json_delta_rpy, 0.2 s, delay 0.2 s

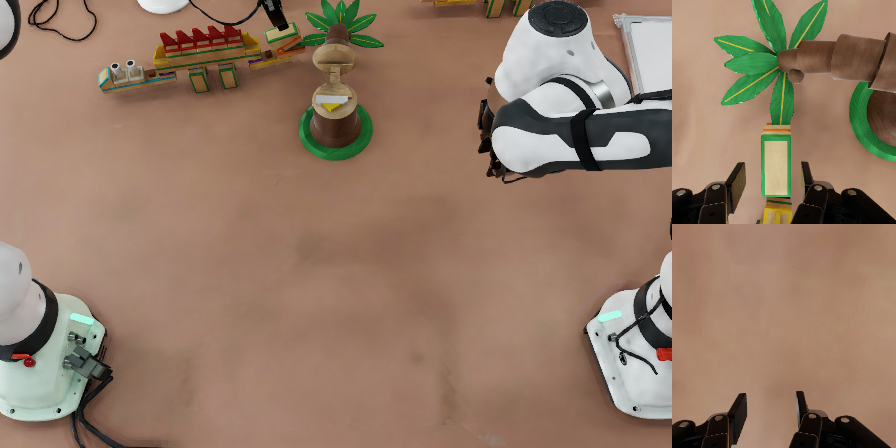R 268 -258 163, 0 0 -100, -98 -19 0, 46. L 611 128 154, 5 -21 -98, -96 -28 1, 50. Camera -236 -6 1048, 40 2 -92, 0 -100 -2

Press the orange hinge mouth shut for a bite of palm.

{"left": {"position": {"x": 0.7, "y": -2.9, "z": -14.1}, "rotation": {"roll": 0.9, "pitch": -0.1, "yaw": 0.0}}}
